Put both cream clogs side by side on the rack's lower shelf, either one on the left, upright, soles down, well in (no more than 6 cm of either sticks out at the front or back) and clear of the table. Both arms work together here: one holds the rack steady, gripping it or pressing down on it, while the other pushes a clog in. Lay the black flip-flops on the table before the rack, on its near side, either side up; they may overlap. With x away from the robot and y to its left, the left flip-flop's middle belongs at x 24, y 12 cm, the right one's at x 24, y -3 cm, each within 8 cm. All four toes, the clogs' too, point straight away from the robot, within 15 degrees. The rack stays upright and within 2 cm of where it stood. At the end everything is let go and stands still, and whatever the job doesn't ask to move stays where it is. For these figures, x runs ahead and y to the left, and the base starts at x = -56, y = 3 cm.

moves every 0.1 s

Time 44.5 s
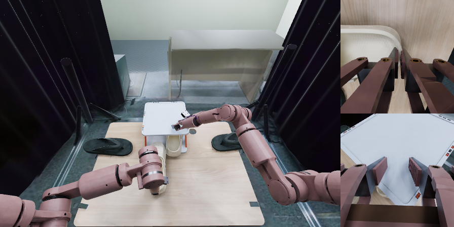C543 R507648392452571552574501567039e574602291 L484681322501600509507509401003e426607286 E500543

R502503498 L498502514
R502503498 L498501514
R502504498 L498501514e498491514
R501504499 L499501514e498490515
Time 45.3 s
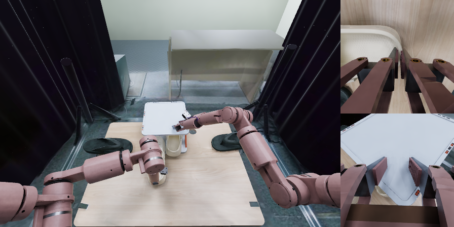C543 R507648391452570553574501567040e574603290 L483683334501600509507509401003e426601294 E500543

L499502514499500500497
L499502514e502487514
L499502514e501487514
L498501515
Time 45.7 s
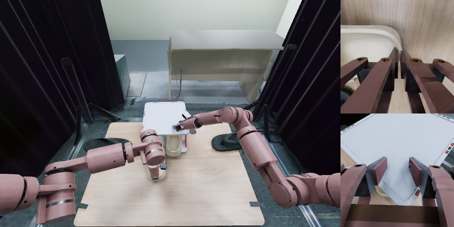C543 R507648391452570553574501567040e574603290 L483684339501600508507507401003e427597298 E500543

L499500511
L500499511503500500521
L500498513506501499521
L499499513507501498516
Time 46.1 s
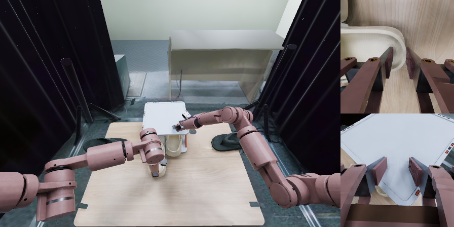C543 R507648391452570553574501567040e574603290 L482683345502599514506514401022e426596300 E500543

L499500513507501498500
L499500511505501499500
L499499511505501499500
L500498514507501498500
